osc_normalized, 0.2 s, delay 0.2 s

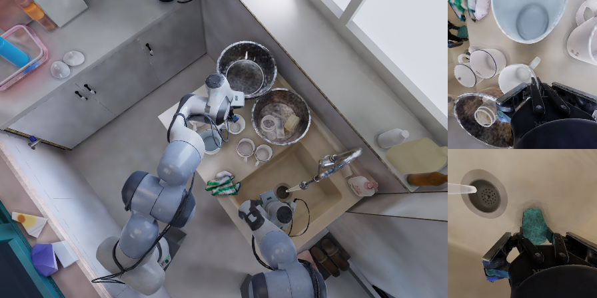R 428 -41 22, 0 14 -99, -99 -13 -2, 56. L 685 316 242, -3 -20 -98, 26 95 -20, 7. Camera 357 139 1562, 14 9 -99, 51 -86 -1

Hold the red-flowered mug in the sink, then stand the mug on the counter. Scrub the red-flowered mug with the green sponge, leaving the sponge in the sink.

[0.013, -0.006, 0.029, -0.005, 0.002, 0.000, 0.65, -0.001, 0.001, 0.077, 0.002, -0.001, 0.005, 1.00]
